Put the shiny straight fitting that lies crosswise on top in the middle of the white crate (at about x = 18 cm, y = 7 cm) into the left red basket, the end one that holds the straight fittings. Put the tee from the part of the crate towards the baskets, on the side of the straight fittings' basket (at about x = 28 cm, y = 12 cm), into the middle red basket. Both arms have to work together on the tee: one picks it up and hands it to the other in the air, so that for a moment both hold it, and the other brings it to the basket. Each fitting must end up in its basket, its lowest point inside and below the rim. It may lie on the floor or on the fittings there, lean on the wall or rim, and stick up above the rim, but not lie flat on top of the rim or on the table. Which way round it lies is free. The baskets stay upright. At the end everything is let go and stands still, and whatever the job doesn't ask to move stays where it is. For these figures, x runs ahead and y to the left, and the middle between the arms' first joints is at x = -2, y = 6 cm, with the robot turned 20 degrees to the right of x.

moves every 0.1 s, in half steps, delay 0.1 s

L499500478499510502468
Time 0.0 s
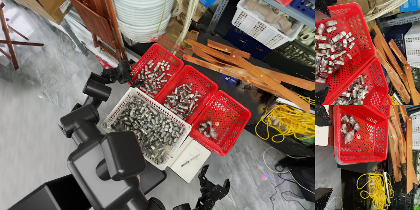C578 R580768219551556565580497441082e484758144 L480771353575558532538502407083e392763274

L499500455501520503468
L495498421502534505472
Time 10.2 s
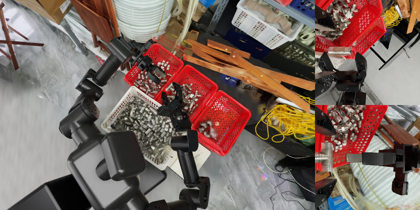C578 R514762331475534591560432542058e540746187 L509760335574526437468432434049e412750319

L540516459
L548518456
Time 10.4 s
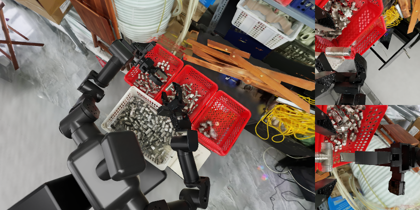C578 R514762331475534591560432542058e540746187 L512761332574525437468431435049e414752317

L539514463
L526510475
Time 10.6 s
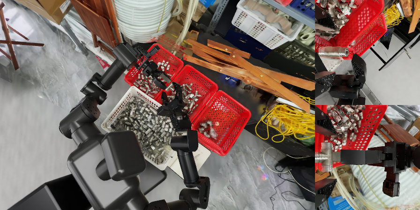C578 R514762331475534591560432542058e540746187 L517763327574525437468431435049e417754315

L512504490503500499460e497500501
L504500495503500499460e492496505
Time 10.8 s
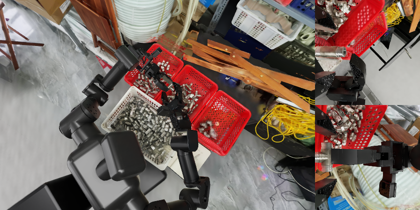C578 R514762331475534591560432542058e540746187 L519764325574525437468432435046e418755314

L497500501502500501460
L497502501500500500478
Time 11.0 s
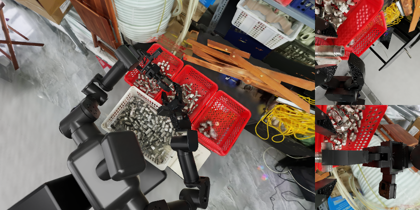C578 R514762331475534591560432542058e540746187 L520764325574525437468432434021e418754314

L498502499500500500482
L498502499500500500481
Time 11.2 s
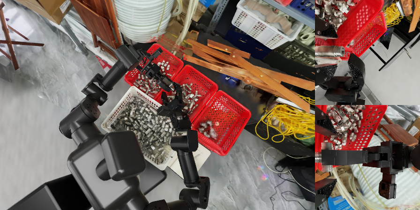C578 R514762331475534591560432542058e540746187 L520764325574525438468432434020e418754314

R500500500500500500521 L498502499500500500481
R500500500500500500521
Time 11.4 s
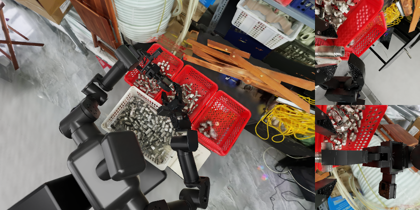C578 R514762331475534591560432542058e540746187 L520764325574525438468432434020e417754314

R505496485500500500518
R509490469500500500509
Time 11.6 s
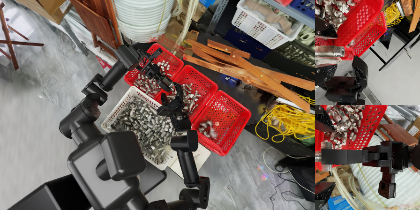C578 R514761330475534591560431542072e540746187 L520764325574525438468432434020e417754314

R515484448 L511506504509500503490
R518478434 L527512508519500505490
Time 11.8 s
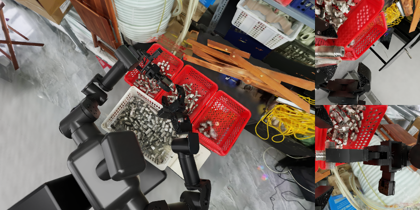C578 R515760326475533591560431542078e541745183 L520765325574527438468432433020e418754314

R528474417 L548520513535500509490
R535470404 L564528517547498511490
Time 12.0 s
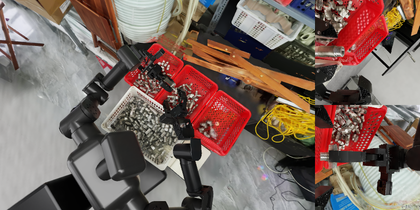C578 R518758319475534591560432542078e542743175 L523767326573534441471438428020e419753316

R537470411 L577530517555498514490
R533472422 L583532518557500514490e552474526
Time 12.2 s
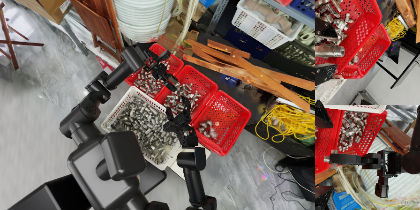C578 R522755309475534591560432542078e544740166 L530771329572548450475451417020e423752318

R522482444e496478441 L583550518557500514490e553478517
R516490461e493488461 L579570523557500514490
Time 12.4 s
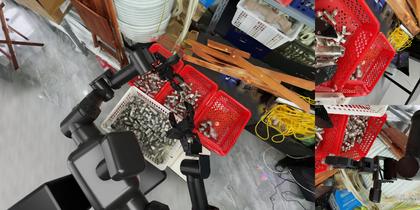C578 R525752302475533591560431542078e544736158 L539775331570561462478468408020e429750319

R507498481 L567592520548500513490
R505502493 L557602519541500511490
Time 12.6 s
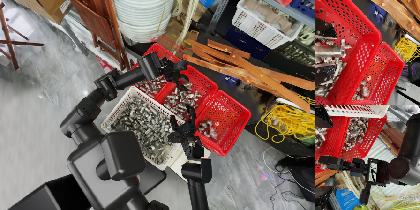C578 R526751299475533591560431542078e543735155 L546784334567571476480486403020e434749319

R499502497 L534594512524500509490
L520574503511502506490
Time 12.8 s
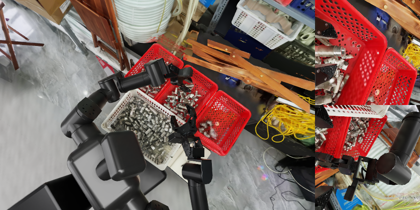C578 R526751299475533591560431541078e543735154 L551794336564575485480497402020e437749318

L512548507
R501504498 L507532505
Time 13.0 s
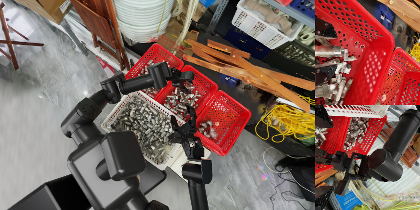C578 R526751299475533591560431541078e543735154 L553801336563577487480499402020e439750316

R501504498 L503514503501498498525
L501506503500498500525
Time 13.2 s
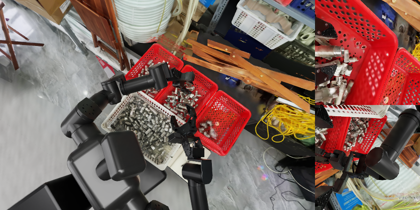C578 R526751299475533591560431542078e543735154 L554804337563577487480500402021e439750315

L500500500500500500522
L501498503500500500510
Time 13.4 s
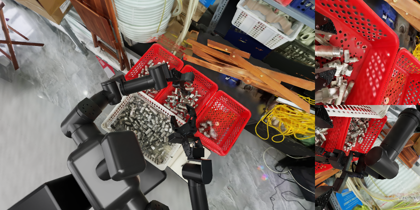C578 R526751299475533591560431542078e543735154 L554804336563577487480500402038e439751315

hold
hold
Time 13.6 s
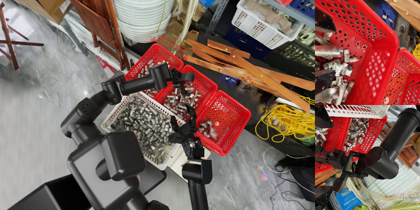C578 R526751298475533591560431542078e543735154 L554804336563577487480500402043e439751315

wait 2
L495480502
L488462504
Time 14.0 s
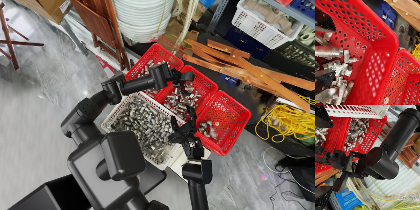C578 R526751298475533591560431542078e543735154 L554804336563577487480499402043e439750315

L479428510
L473406509
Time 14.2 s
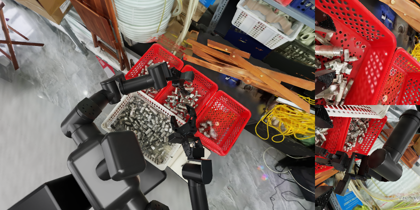C578 R526751298475533591560431542078e543735154 L552799336562577487480499402043e438750317

L474400512
L475404510
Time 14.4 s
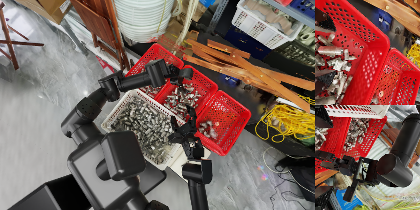C578 R526751298475533591560431542078e543735154 L549790337562577487480499402043e437748320

L482430508
L489450507
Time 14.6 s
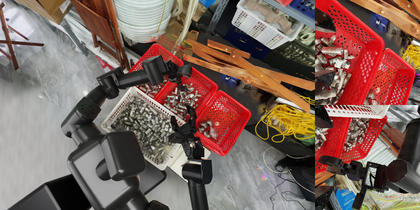C578 R526751298475533591560431542078e543735154 L546781338563577487480499402043e436745323

L493478502
L497490501
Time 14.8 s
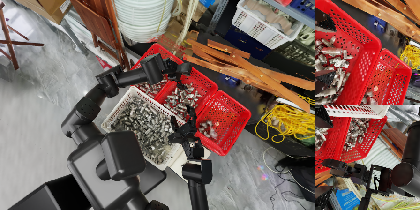C578 R526751298475533591560431542078e543735154 L545777338563577487480500402043e436744324

hold
hold
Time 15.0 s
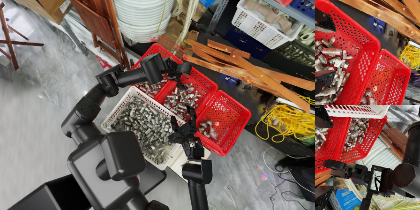C578 R526751298475533591560431542078e543735154 L545777338563577487480500402043e436744324

hold
hold
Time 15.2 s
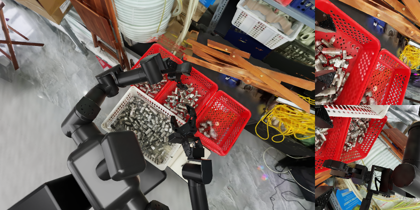C578 R526751298475533591560431542078e543735154 L545777338563577487480500402043e436744324

hold
hold
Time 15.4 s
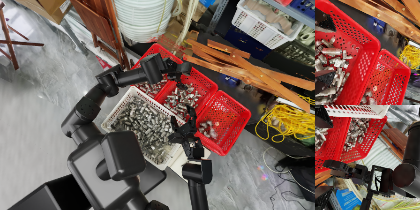C578 R526751298475533591560431542078e543735154 L545776338563577487480500402043e436744324

hold
hold
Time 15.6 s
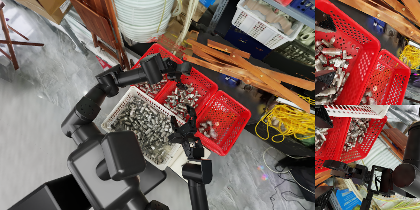C578 R526751298475533591560431542078e543735154 L545776338563577487480500402043e436744324

hold
hold
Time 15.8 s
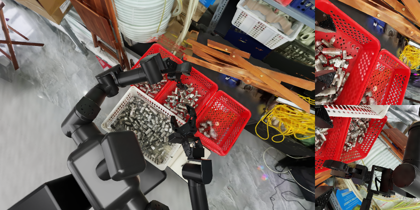C578 R526751298475533591560431542078e543735154 L545776338563577487480500402043e436744324

hold
hold
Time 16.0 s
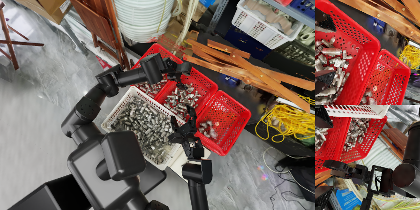C578 R526751298475533591560431542078e543735154 L545776338563577487480500402043e436744324

hold
hold
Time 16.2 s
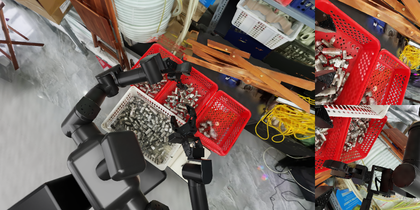C578 R526751298475533591560431542078e543735154 L545776338563577487480500402043e436744324

done
